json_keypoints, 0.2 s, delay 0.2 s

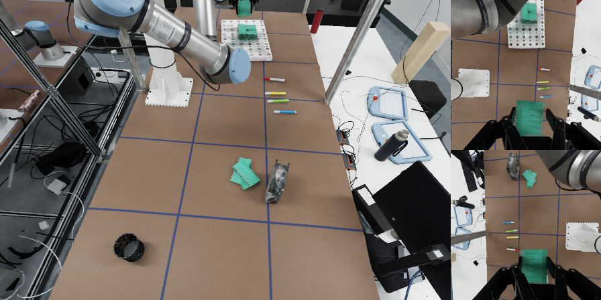R 432 -49 525, 12 5 -99, -99 1 -12, 59. L 435 38 527, 12 -5 -99, 99 2 12, 72. Camera 419 -1140 1004, -3 57 -82, 100 7 1
{"right": {"points": [417.6, -55.7, 644.3, 471.5, -49.6, 530.1, 392.8, -49.0, 520.6]}, "left": {"points": [419.9, 44.8, 646.3, 480.7, 39.3, 533.1, 389.0, 37.5, 521.7]}}

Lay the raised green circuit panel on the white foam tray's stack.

{"right": {"points": [418.4, -56.1, 644.0, 486.5, -50.5, 531.8, 379.9, -49.7, 518.5]}, "left": {"points": [418.8, 43.8, 644.9, 456.8, 37.9, 528.9, 410.7, 37.0, 523.2]}}
